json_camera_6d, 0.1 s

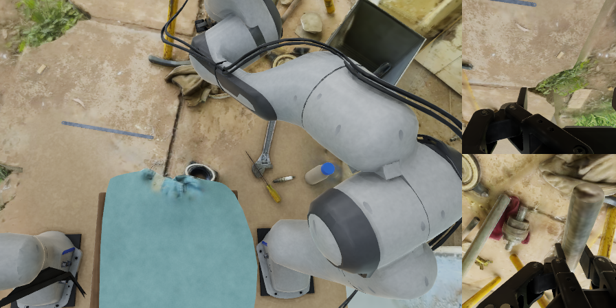R -29 -336 845, -8 -12 99, -98 20 -5, 22. L -565 -135 645, -11 -22 97, -99 -2 -12, 88. Camera 1029, 11 -27 -96
{"right": {"position": [-0.029, -0.336, 0.845], "rotation": [0.188, 0.973, 0.135, -0.979, 0.197, -0.053], "gripper": 0.022}, "left": {"position": [-0.565, -0.135, 0.645], "rotation": [-0.042, 0.975, 0.219, -0.993, -0.016, -0.119], "gripper": 0.088}}

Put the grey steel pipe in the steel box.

{"right": {"position": [0.020, -0.321, 0.829], "rotation": [0.185, 0.978, 0.100, -0.982, 0.186, -0.002], "gripper": 0.000}, "left": {"position": [-0.565, -0.135, 0.645], "rotation": [-0.042, 0.975, 0.219, -0.993, -0.016, -0.119], "gripper": 0.088}}
